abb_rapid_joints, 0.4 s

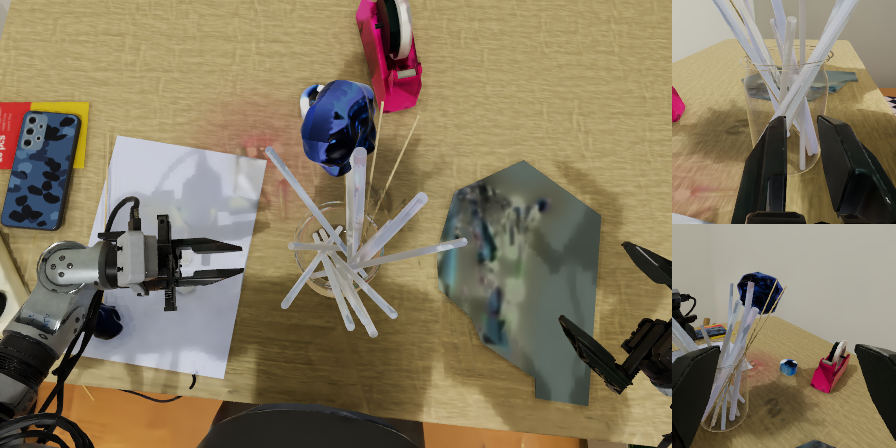R joints 7 -44 -47 -14 59 13 77, 212 -227 269, 58 81 10, 81 -59 7, 82. L joints -7 69 -20 0 -61 -27 -68, 209 120 141, 18 -98 -4, -98 -18 -3, 18. Camera 149 19 701, 20 -1 -98, 12 -99 4
T_ROB_R: MoveAbsJ [7.3,-44.4,-46.5,-14.3,59.1,13.3,77.0], vmax, fine, tool0;
T_ROB_R: g_MoveTo 81.8;
T_ROB_L: MoveAbsJ [-6.9,69.2,-20.5,0.2,-61.2,-26.9,-67.7], vmax, fine, tool0;
T_ROB_L: g_MoveTo 18.4;

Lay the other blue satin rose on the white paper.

T_ROB_L: MoveAbsJ [-13.6,65.7,-22.5,1.7,-68.8,-17.6,-68.1], vmax, fine, tool0;
T_ROB_L: g_MoveTo 18.1;
